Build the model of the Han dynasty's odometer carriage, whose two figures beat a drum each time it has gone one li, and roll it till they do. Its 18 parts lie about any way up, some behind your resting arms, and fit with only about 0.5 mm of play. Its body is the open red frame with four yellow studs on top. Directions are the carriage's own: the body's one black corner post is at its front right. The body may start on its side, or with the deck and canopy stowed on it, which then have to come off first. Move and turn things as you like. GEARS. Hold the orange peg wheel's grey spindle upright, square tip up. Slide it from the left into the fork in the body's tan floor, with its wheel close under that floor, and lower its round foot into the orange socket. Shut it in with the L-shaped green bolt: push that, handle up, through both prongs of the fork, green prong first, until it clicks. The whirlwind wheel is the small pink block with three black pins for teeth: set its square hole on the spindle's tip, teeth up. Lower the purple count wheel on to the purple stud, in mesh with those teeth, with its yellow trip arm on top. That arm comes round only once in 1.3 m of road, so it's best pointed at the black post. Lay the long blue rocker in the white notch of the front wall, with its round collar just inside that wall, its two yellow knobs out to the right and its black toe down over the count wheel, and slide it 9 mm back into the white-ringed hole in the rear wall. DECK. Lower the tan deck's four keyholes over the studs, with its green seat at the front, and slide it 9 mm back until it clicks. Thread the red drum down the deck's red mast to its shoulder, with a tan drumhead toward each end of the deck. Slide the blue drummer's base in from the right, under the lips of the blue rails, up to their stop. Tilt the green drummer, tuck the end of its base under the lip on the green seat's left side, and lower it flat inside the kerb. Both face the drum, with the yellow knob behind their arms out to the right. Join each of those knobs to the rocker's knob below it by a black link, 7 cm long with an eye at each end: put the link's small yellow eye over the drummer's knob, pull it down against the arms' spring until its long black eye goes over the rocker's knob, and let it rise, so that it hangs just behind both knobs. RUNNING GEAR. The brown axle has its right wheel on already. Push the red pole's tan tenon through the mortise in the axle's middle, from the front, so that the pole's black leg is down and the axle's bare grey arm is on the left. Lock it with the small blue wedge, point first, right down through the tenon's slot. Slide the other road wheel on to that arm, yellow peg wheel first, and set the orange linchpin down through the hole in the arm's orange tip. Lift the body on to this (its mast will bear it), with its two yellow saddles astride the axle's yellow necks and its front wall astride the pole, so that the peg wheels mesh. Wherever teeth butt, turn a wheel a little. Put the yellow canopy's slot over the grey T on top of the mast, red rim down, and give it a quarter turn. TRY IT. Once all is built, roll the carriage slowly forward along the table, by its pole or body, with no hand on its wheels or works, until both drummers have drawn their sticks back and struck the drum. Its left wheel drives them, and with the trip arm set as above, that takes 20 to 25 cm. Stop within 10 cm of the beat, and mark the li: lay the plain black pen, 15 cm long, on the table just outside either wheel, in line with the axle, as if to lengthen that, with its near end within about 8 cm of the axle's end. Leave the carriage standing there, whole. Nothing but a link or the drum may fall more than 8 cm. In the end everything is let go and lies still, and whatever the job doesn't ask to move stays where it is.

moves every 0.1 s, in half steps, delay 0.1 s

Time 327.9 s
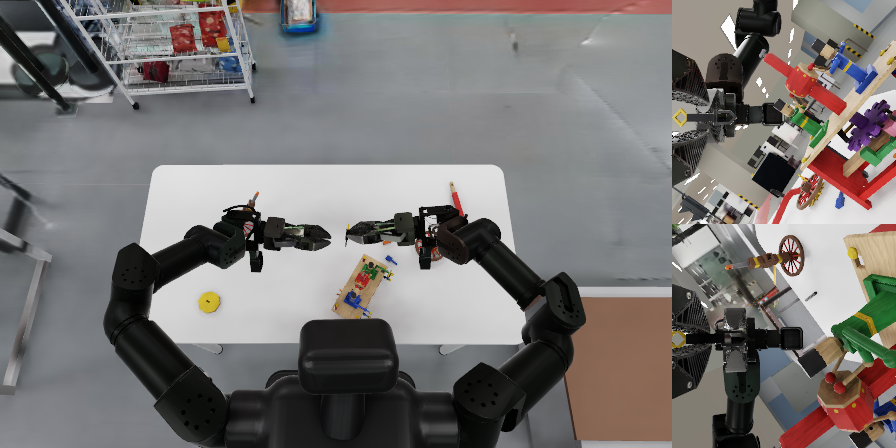C568 R500776355401515495496442418008e606739290 L490780353599506492503557582022e391724298

L490502499
L496502499
hold
hold
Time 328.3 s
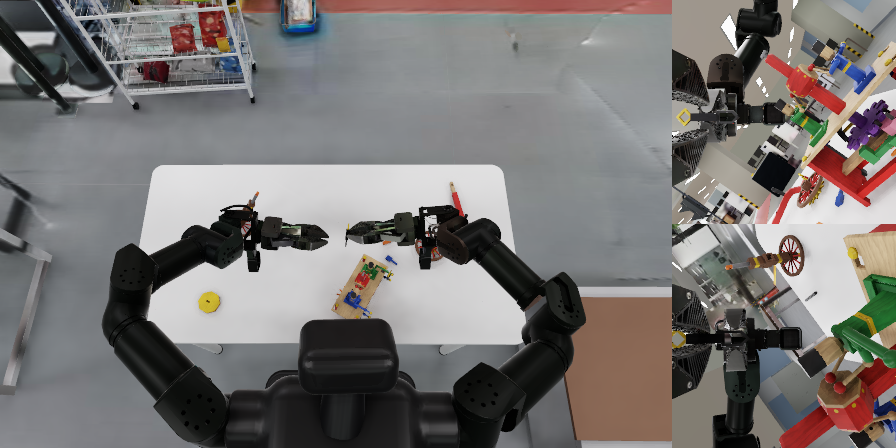C568 R500776355401515495496442418008e606738290 L489780353599506492503557582022e390724298

L499502498
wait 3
R513486499 L486500498504504501500
R525472499 L471498498508508500500
R543458496 L474498497515510500500
R553454490502502499493 L486500492519514499500
R542464491 L494500492515512500500
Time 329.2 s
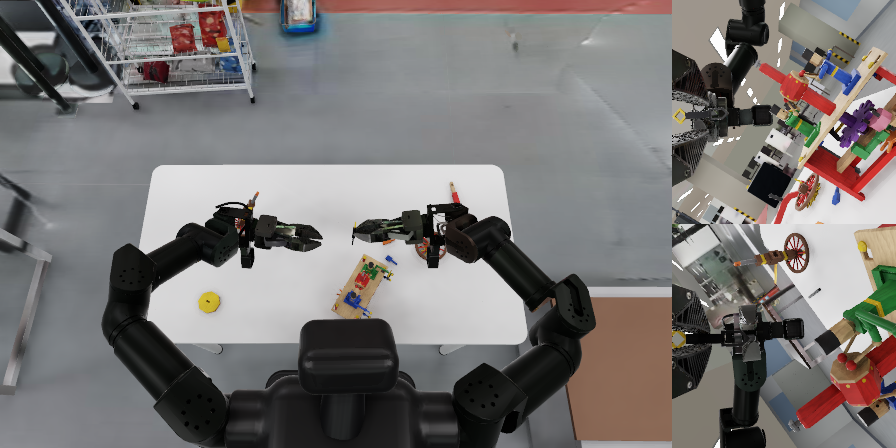C568 R506770355401514495496443418008e610735288 L484779352599508485509551586022e390724298

R542478477506504493493 L503502490516512501500
R548486457511506491493 L508500486521514500500
R551490459511508491493 L511498484517514499500
R540510449512510489493 L513500485517516499500
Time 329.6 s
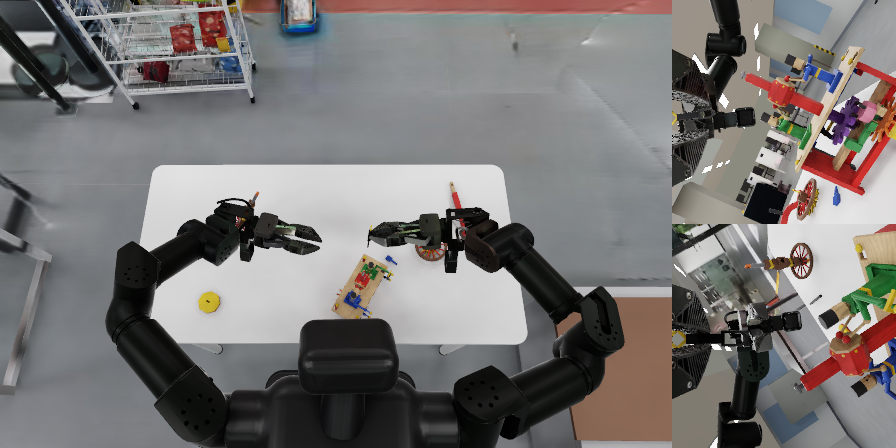C568 R516765349402520500489449415008e619727277 L484780349596511476518539590022e392725300

R533522443514512487493 L517500484521516500500
R530530438512510487493 L519500485519514499500
R522538438510508488493 L520500483517514499500
R518546437512508487493 L522500481519516499500
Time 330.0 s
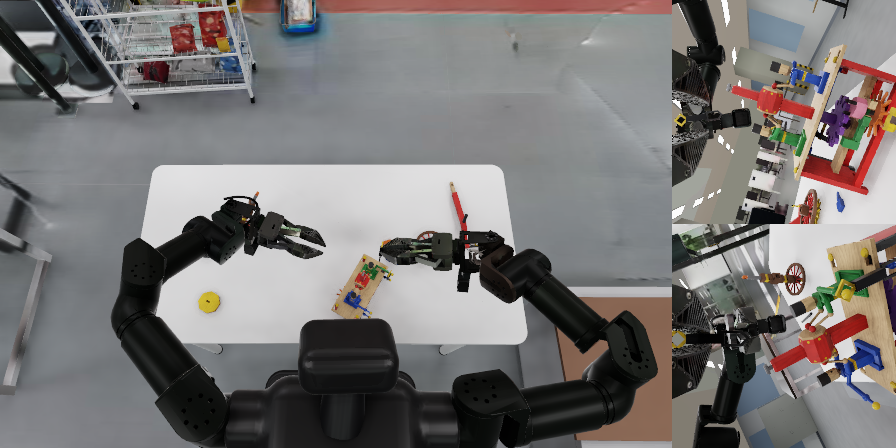C568 R522768340404526510480459411008e626721265 L487780346594514468527528592022e394725301

R516546438510508488493 L520500481519516499500
R511546439510510488493 L522500481519516499500
R509550438512510487493 L526500482519516499500
R507548440510508488493 L526500482519514499500
